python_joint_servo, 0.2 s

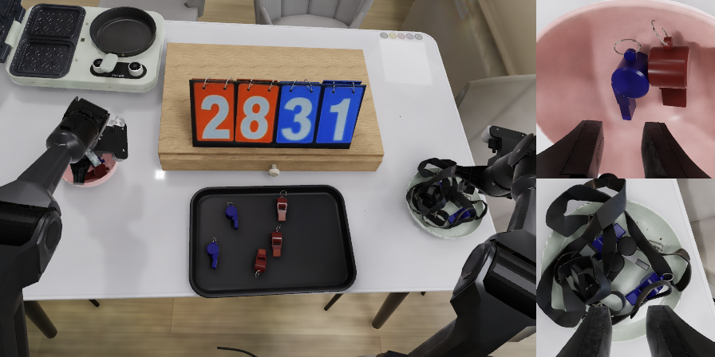R joints -36 104 -86 4 58 -18, 353 -529 137, 25 -14 -96, -33 -94 5, 21. L joints -9 128 -100 23 61 67, 484 290 59, 19 34 -92, -98 -1 -20, 22. Camera -9 -8 869, 47 -11 -88, -6 -99 10
right.servo_j([-0.624, 1.812, -1.507, 0.069, 1.016, -0.307])
right.gripper.move(0.021)
left.servo_j([-0.152, 2.226, -1.745, 0.399, 1.058, 1.170])
left.gripper.move(0.022)

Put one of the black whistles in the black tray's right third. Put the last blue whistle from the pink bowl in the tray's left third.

right.servo_j([-0.644, 1.895, -1.587, 0.089, 1.057, -0.669])
left.gripper.move(0.021)
